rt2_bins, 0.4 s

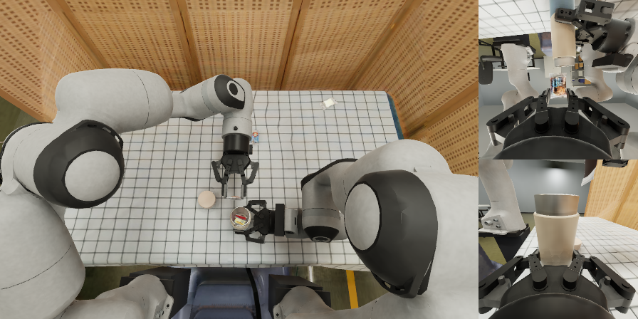R 257 -32 64, 2 97 -26, 100 -2 0, 60. L 312 -19 232, -99 -2 -11, 2 -100 6, 37. Camera 167 -49 854, 36 3 -93, 7 -100 -1

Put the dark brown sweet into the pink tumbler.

0 128 128 128 128 128 128 195 116 121 127 133 139 134 255
